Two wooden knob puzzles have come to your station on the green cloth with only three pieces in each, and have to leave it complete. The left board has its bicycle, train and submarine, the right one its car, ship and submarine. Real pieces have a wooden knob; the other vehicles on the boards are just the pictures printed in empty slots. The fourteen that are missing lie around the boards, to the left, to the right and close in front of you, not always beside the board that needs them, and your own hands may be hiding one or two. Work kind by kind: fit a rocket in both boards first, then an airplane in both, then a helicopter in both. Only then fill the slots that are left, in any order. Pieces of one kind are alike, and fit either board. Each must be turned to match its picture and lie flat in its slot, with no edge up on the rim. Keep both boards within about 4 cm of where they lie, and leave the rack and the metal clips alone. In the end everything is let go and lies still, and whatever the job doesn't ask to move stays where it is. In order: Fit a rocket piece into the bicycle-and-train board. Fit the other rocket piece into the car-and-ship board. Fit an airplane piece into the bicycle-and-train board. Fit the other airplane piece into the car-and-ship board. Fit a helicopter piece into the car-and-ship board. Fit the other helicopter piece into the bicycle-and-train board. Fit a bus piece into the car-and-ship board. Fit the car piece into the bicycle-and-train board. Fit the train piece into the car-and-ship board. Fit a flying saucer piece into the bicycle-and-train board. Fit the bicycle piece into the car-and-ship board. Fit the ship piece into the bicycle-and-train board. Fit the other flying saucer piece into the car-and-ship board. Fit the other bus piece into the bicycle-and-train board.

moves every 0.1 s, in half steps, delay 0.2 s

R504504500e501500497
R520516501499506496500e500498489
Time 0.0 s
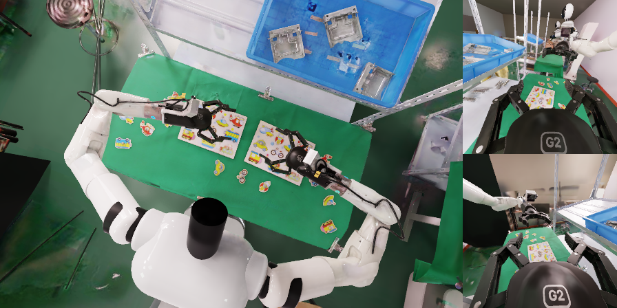C584 R519714282416510554554504584098e588711179 L499722294598510483485487402098e375711265

R539532500495510493500e500496474
R563554496494516490500e502490462
R585572492491520484500e502486452
R603588482488524481500e503478443
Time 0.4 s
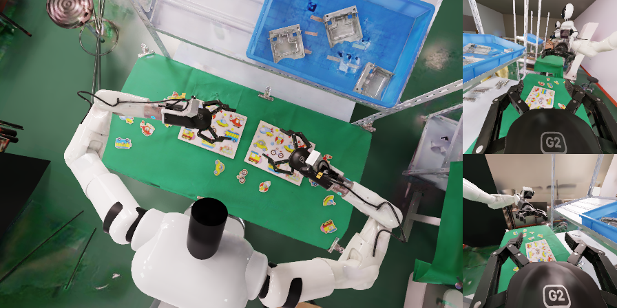C584 R524718282419513558558503581098e588710176 L499722294598510483485487402098e375711265

R620600471484524476500e503470438
R633610455480526471500e504460436
R645610438480524465500e504450434
R654614417475522460500e504438436
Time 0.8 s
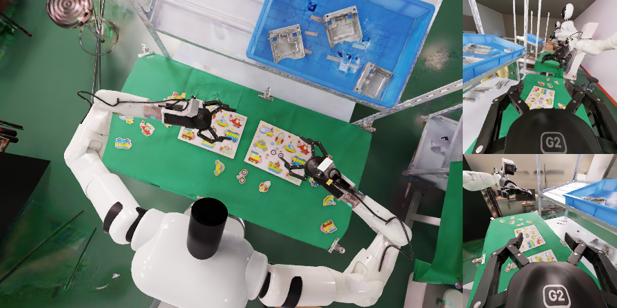C584 R545734279432528568571499571098e589706166 L499722294598510483485487402098e375711265

R661610401472518457500e506428444
R663598390471512454500e508420456
R663584381469508450500e509412468
R659562380468500448500e510408483
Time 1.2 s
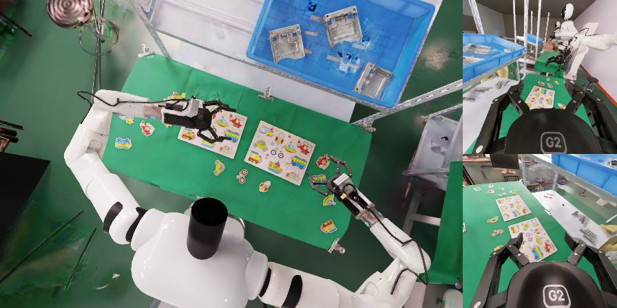C584 R575754263453554570578487562098e590694154 L499722294598510483485487402098e375711265

R649554378462492448500e514406503
R642534391465486450500e515406522
R639502423471480449500e515410533
R620506433466474453500e516420552
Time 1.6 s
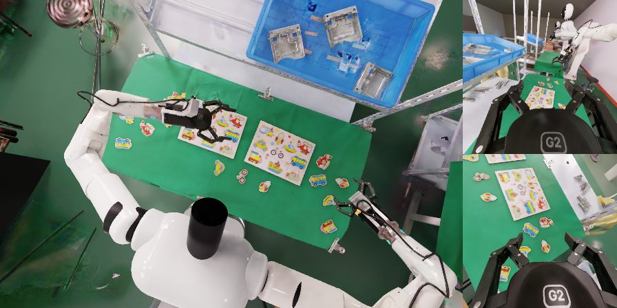C584 R606767241476580555569474567098e592678153 L499722294598510483485487402098e375711265

R591524438460466460500e517436571
R576522465464462463500e516452584
R558524490466460468500e515468591
R540530510470456473500e513484596
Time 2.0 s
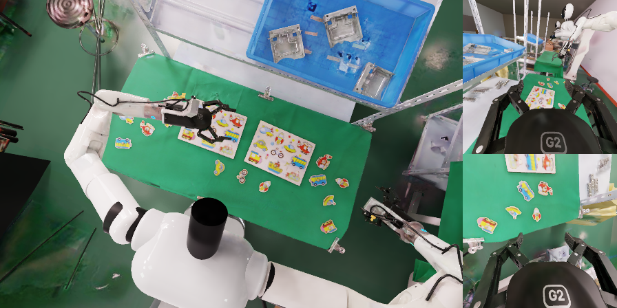C584 R629766231496593536545470584098e595664162 L499722294598510483485487402098e375711265

R520542522473454481500e510498600
R500554528473456487500e505514599
R484564536477458492500e501526594
R468574534479458496500e497534585
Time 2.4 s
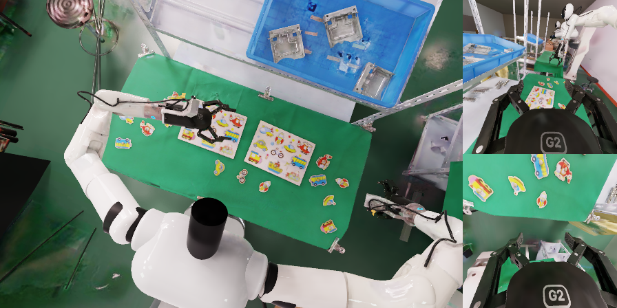C584 R637772234505598518513481597098e597661179 L499722294598510483485487402098e375711265

R460578529482462499500e495540573
R453576528486466501500e493544563
R452572519488472503500e491544553
R454566514488476503500e490540545
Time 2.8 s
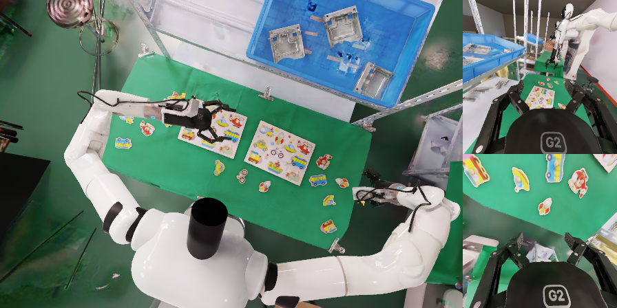C584 R631785241504600508485493599098e597667195 L499722294598510483485487402098e375711265

R459554510491480504500e491536536
R466542507495486504500e493528526
R478526500496492501500e494516513
R492512501e497508508
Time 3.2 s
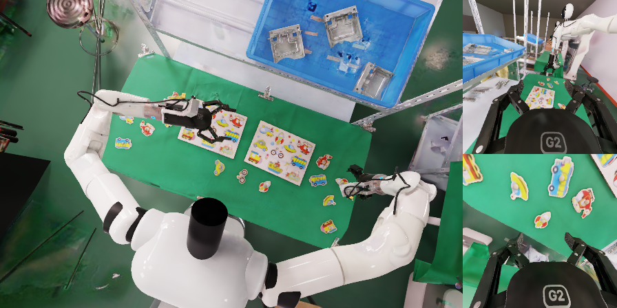C584 R623796245501600502470498595098e595674203 L499722294598510483485487402098e375711265

R497502503
hold
hold
hold
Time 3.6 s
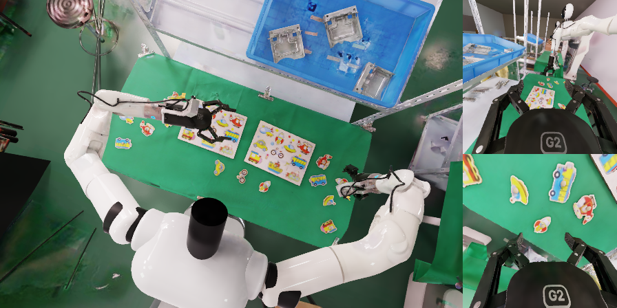C584 R621798244501600501468499595098e595676204 L499722294598510483485487402098e375711265

hold
L496504501e497500499
L485516510500496504500e490496491
L465534520499492509500e477492481
L445552529501486514500e467486472
L425568534502484521500e457478463
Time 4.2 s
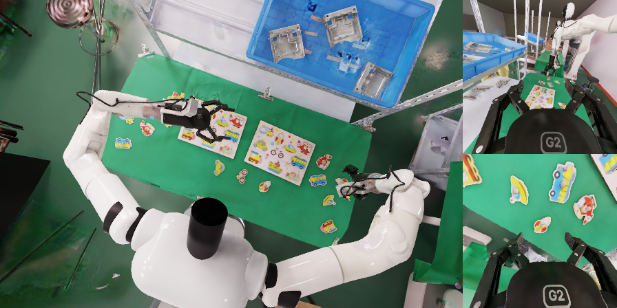C584 R621798244501600501468499595098e595676204 L497723295598512485486487402098e373711264

L405580538502482527500e454468460
L386588539502480532500e451458457
L370594535504482537500e448448456
L353592531506484543500e452434461
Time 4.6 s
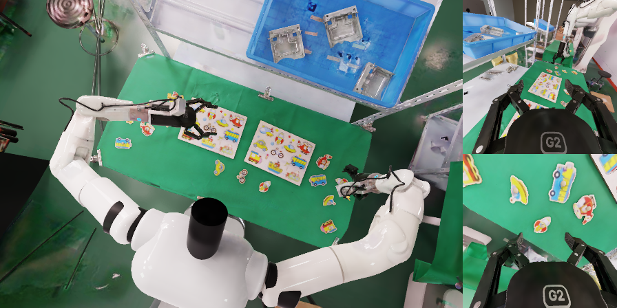C584 R621798245501600501468499595098e595676204 L481737302596526496500487401098e366706258

L339588528508486546500e456422466
L333578519507492551500e462410474
L330566516507496555500e473402487
L332550516510502556500e485396500
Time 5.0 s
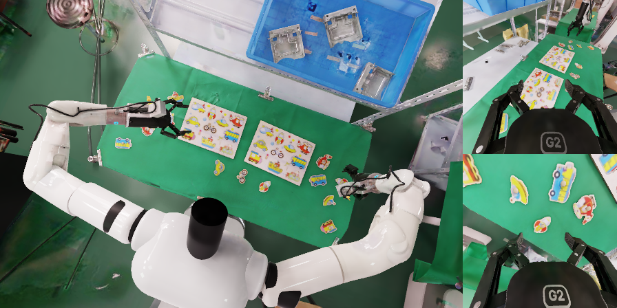C584 R621798245501600501468499595098e595676204 L452755307584553508513493401098e357692250

L343536511508510557500e497396514
L359522513508516557500e511396528
L384514516507526555500e527404545
L408508522506530552500e541416559
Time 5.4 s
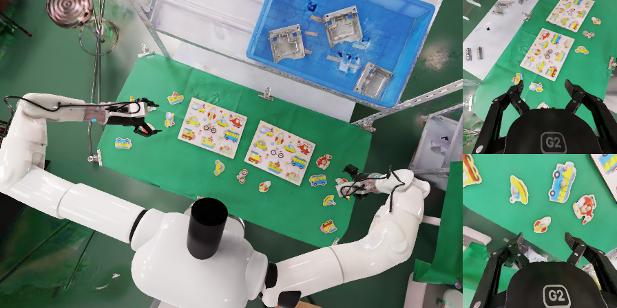C584 R621798245501600501468499595098e595676204 L419765311558581510511504401098e354673251

L437508525504536548500e554430569
L465512525502542542500e564446578
L496518523500544537500e574466582
L520528518497544531500e578484583
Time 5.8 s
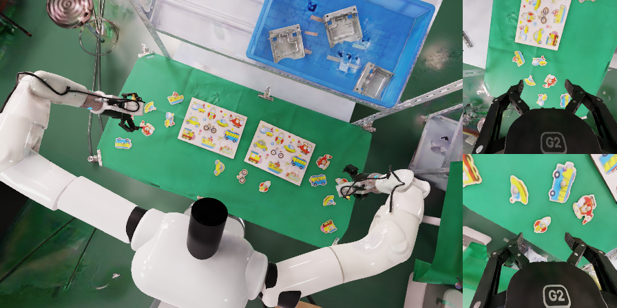C584 R621798245501600501468499595098e595676204 L403767315528596503486508401098e363657263

L542538507494546524500e582500581
L558548498492546518500e584516576
L569554490491544514500e584528570
L577558478489542511500e580538560
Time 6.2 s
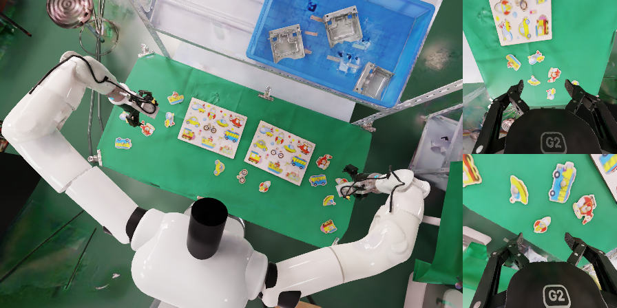C584 R621798245501600501468499595098e595676204 L408773317509600495455500411098e377655278

L577558467489538504500e571544549
L571556461488532503500e560544536
L562550462490526502500e552540529
L555540465491522499500e543534522
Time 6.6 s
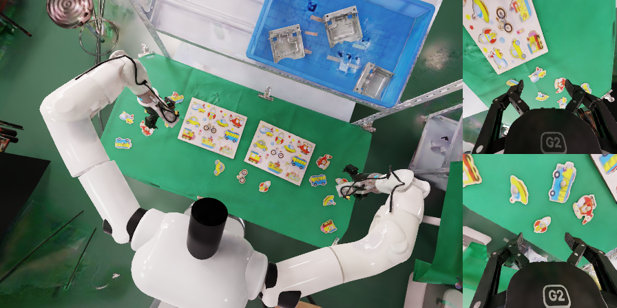C584 R621798245501600501468499595098e595676204 L423784312500599487433491427098e392662289

L540528471493516499500e529526512
L524516484497508499500e516516507
L509508494e505506502
hold
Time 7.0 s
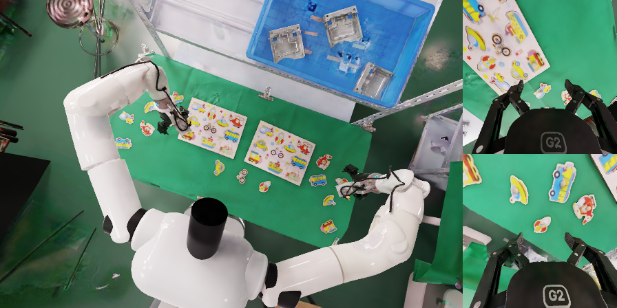C584 R621798245501600501468499595098e595676204 L432791306499598482424487437098e400668293

hold
hold
hold
L510500494500500500460
L521500487500500500460
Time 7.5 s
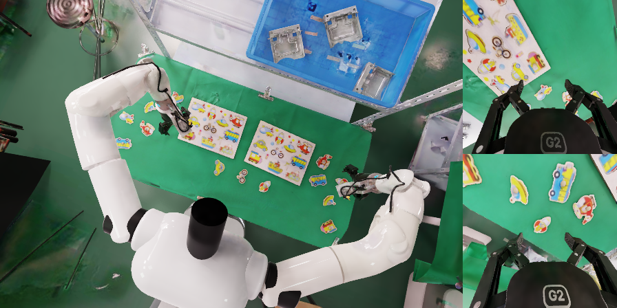C584 R621798245501600501468499595098e595676204 L433792306499598482423487437098e400668294

L538502476497500499460
L550502469497500497461
L562502460497502497473
L563502458497502497484
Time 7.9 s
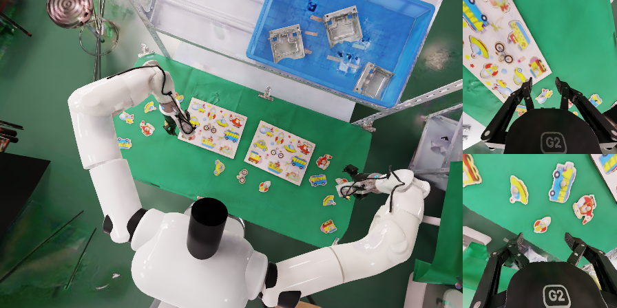C584 R621798245501600501468499595098e595676204 L438792302499598481424487437052e403668294

L566502456496502495500
L565502457496500495500
L565502459496500495500
L565502459496502495500
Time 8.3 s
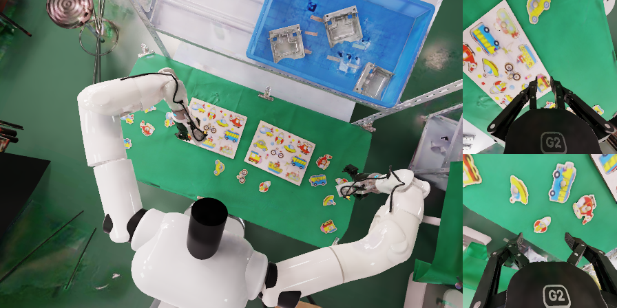C584 R621798245501600501468499595098e595676204 L450793294501598479423487437031e408669296

L565502457496502495500
L566502456495500493500
L566502456493500494500
L565502457493500494500
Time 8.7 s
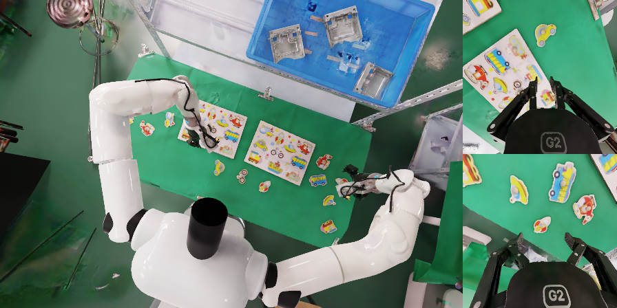C584 R621798245501600501468499595098e595676204 L462794286504597476423488437031e415670297

L565502457495500493500
L565502457495500493500
L564502455495500493500
L566502456495500493500
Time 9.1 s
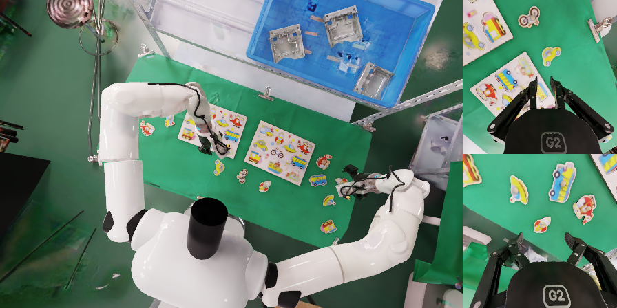C584 R621798245501600501468499595098e595676204 L475794278508596473423488437031e421672297

L565502457495502493500
L565502457495500493500
L565502457495500493500
L564502455495500493500
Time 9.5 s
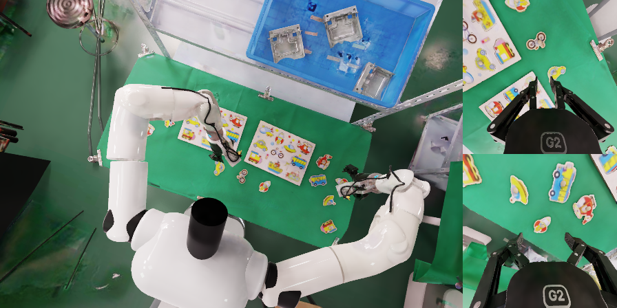C584 R621798245501600501468499595098e595676204 L487795270512595470422490438031e428674297

L565500457498500494500
L565500457498500494500
L565502457
L563504458500500496500
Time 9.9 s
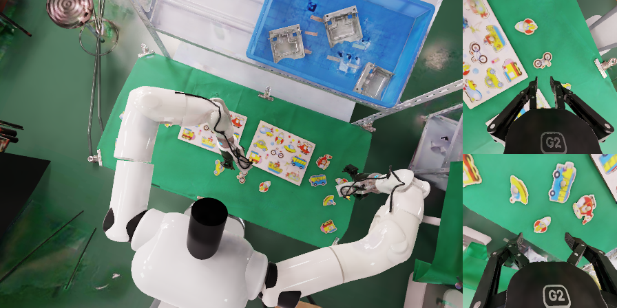C584 R621798245501600501468499595098e595676204 L500795262516593467422491437031e436676296

L565502459
L563502458502500495500
L560504461
L555504461503502497500
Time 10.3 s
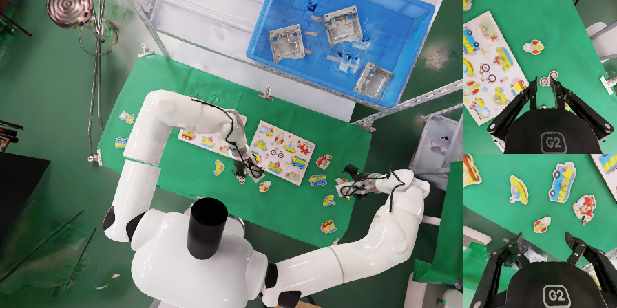C584 R621798245501600501468499595098e595676204 L513796253519593468423493437031e446677294

L551504467505500496500e550490480
L545504471
L525502486
L521502487
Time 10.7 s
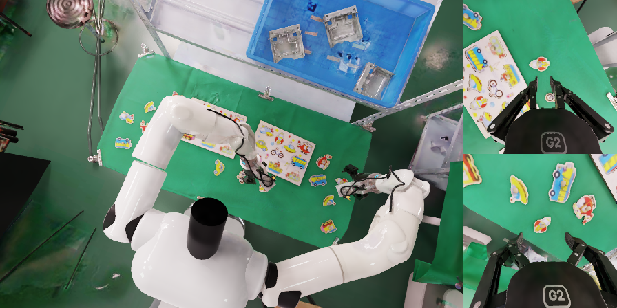C584 R621798245501600501468499595098e595676204 L523797246521593470423497436031e455677291

L521504487502500499500
L516504487
L513504490
L512506493502500499500
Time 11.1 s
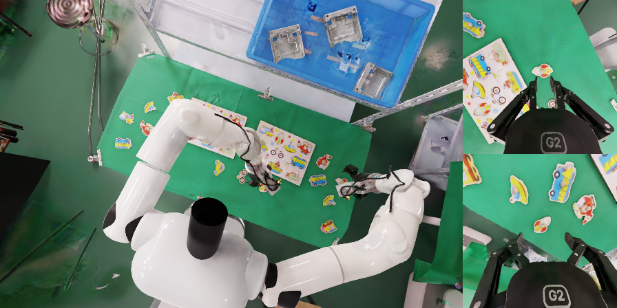C584 R621798245501600501468499595098e595676204 L528797243522593471423498437031e460676288

L514506492
L510508492
L509510494502498499500
L506508498
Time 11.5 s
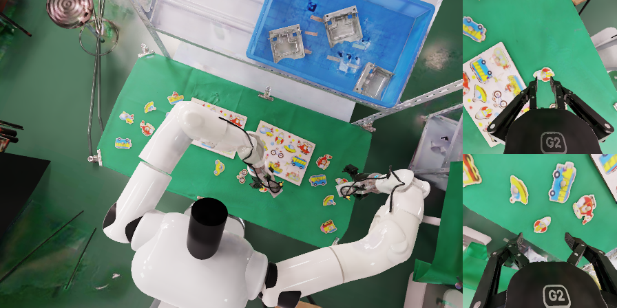C584 R621798245501600501468499595098e595676204 L530798242522593471423499437031e462677287

L503508497
L502510499
L500506500
hold
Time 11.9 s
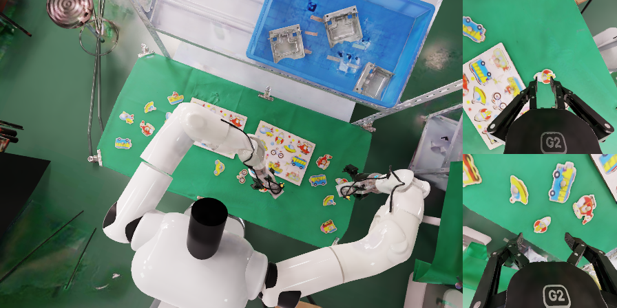C584 R621798245501600501468499595098e595676204 L531800241523593472423500436031e464678286

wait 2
L505508491
L510516483
L509522484
L503522492
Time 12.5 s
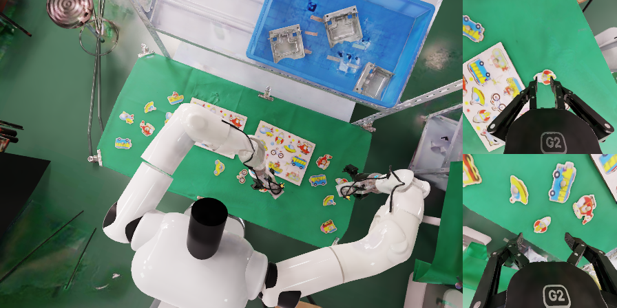C584 R621798245501600501468499595098e595676204 L532802240523593472423500436031e464679286

L500516500502500499492
L500512500502500499492
L501506497500502500471
L499502498500500500475
